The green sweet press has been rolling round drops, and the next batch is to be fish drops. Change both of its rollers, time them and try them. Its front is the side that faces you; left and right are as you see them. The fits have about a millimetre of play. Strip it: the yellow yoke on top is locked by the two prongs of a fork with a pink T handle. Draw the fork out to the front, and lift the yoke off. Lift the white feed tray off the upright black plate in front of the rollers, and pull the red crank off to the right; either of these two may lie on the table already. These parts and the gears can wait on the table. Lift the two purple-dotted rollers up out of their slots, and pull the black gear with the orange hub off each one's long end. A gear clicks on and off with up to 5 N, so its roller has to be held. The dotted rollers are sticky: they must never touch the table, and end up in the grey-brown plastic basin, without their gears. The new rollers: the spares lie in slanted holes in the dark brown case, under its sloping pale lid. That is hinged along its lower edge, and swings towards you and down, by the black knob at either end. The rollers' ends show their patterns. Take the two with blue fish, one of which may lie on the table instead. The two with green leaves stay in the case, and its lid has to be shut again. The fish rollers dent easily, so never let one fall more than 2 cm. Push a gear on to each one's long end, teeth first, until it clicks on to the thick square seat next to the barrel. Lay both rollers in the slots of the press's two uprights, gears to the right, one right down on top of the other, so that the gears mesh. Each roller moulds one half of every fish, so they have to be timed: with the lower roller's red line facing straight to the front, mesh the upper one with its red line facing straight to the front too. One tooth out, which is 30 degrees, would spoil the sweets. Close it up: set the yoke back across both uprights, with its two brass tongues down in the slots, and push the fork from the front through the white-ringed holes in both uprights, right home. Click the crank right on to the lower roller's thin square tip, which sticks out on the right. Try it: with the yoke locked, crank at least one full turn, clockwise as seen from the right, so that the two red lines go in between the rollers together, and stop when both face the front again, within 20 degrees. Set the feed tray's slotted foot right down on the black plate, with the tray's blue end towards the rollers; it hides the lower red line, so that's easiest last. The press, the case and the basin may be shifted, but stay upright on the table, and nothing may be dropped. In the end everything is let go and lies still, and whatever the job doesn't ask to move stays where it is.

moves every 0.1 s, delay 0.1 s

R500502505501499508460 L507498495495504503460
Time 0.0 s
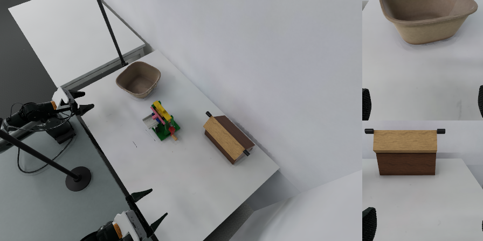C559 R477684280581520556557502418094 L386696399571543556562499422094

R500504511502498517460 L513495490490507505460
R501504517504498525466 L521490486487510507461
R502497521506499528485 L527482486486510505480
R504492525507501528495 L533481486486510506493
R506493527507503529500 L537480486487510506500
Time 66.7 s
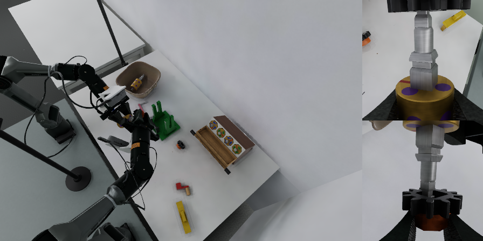C559 R464648350495514599435424507027 L447667349556564447461465415040

R518490498498504502490
R513496499499503501490
R508500500
R507500500500503502490
R508500500500503502490
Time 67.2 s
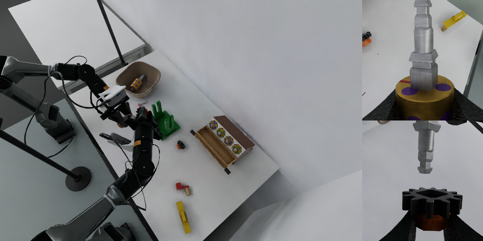C559 R467645349496515599435424509027 L447667349556564448461465415040

R508500500500503502490
R507500500500503501490
R505501501
R504501501
R504501501
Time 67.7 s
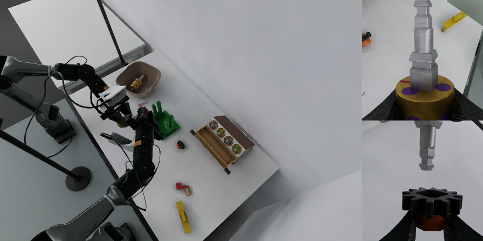C559 R468645349497515599436424510027 L447667349556564448461464415040

R503501501
hold
hold
hold
hold
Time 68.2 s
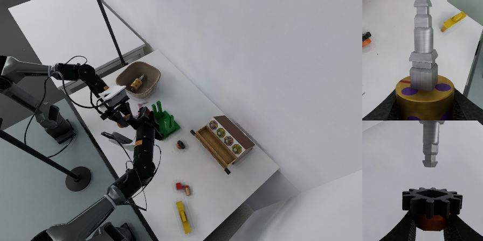C559 R469645349498515599436424510027 L447667349556564447461464415040

hold
R505502500502503507490 L500505516502495505490
R510503500504507515490 L499510532503490510490
R517510500506512526490 L498517554505481517490
R522517499506515533490 L495522568506476522490
R523524498506516538490 L494525576506471524490
R521527497506516540490 L493526580507468525490
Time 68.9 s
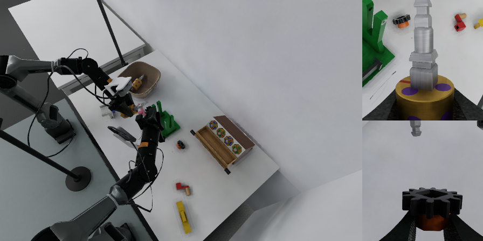C559 R477648349513509599467407513027 L449673369553578466493464407040

R516531497507515541490 L492526581507465524490
R513533497507515541490 L492525583508464522490
R508536497507514540490 L491524584509462520490
R505537497508514539490 L491523585510462518490
R501539498508515539490 L491521587512462516490
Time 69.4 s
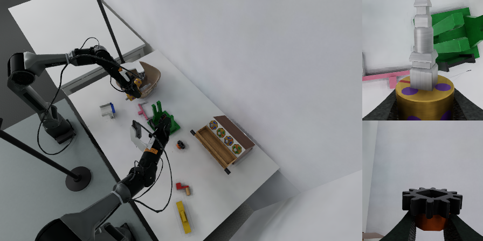C559 R486663347533515593521403509027 L448682397539592492544474414040

R499540498508516538490 L491519588513462514490
R497540497508518537490 L490515580514466511490
R495540496508518535490 L489511572515470508490
R495539495508520533490 L489510557513478507490
R495538494508521531490 L491510548511484507490
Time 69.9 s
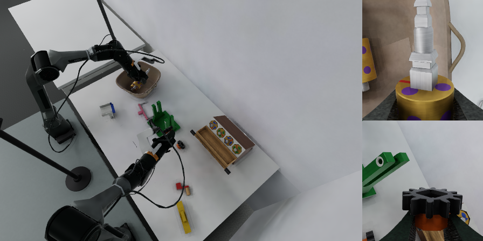C559 R487684345547533582570429489027 L448693424521597515583491445040

R496535493508523529490 L491515535506491507490
R497533491507524527490 L491520526502496508490
R498531489507526525490 L489529518497499509490
R499529488507527524490 L490535512493501510490
R499525488508529523490 L490533509492502510490
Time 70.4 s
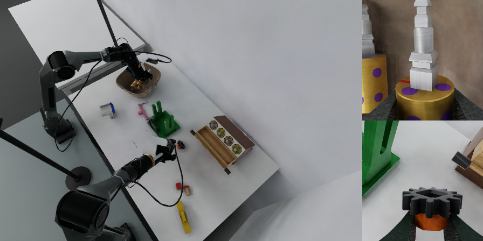C559 R486705338557556560582472449027 L449709433509599510590496457040

R499523489508530522490 L490528507494503509490
R499522491507526519490 L490518508498504506490
R498521492506523516490 L490510508502504504490
R499521497505513508490 L490500509505503503490
R499522501503504501490 L491493509506503503490
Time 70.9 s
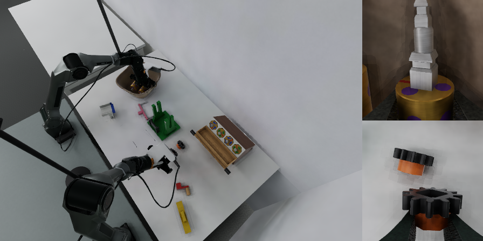C559 R485718332558571540557500418027 L448721433504600500590496457040

R500516504502498497490 L490492508506503503490
R501508505501495494490 L489492508505503503490
R500502503500494494490 L489492508505503503517
R498502501499493496490 L489492508505503504517
R497503500498493497490 L490492507505503503512
